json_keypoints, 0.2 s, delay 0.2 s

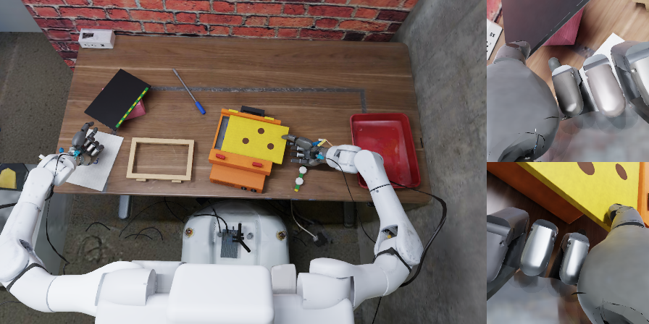R 531 -183 85, 39 91 -16, 7 14 99, 39, tips -21 -132 249, -20 -181 250, -3 -137 150, 18 -140 143, 34 -152 127. L 557 540 103, 93 -36 -11, -11 2 -99, 29, tips -46 146 237, -44 182 237, -19 146 142, 0 150 132, 19 159 122. Camera 29 -29 1306, 32 0 -95, 3 -100 1
{"right": {"points": [484.2, -292.3, 104.3, 528.5, -187.6, 55.9, 532.6, -179.0, 114.4], "thumb": [-21.2, -132.4, 248.5], "index": [-19.7, -181.3, 249.7], "middle": [-3.4, -137.1, 149.9], "ring": [18.2, -140.1, 142.8], "little": [34.1, -151.8, 126.8]}, "left": {"points": [446.2, 583.5, 115.9, 554.8, 540.7, 78.6, 560.2, 540.0, 127.2], "thumb": [-45.8, 146.5, 237.4], "index": [-44.3, 182.4, 236.7], "middle": [-19.0, 145.6, 141.8], "ring": [-0.2, 150.5, 131.6], "little": [19.0, 158.8, 122.1]}}

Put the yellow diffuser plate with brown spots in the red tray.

{"right": {"points": [474.1, -295.0, 105.8, 516.0, -187.9, 60.3, 520.1, -181.0, 120.1]}, "left": {"points": [434.2, 589.8, 143.0, 542.7, 547.3, 104.5, 548.4, 546.8, 155.9], "thumb": [-45.4, 147.3, 237.2], "index": [-44.0, 181.5, 236.4]}}
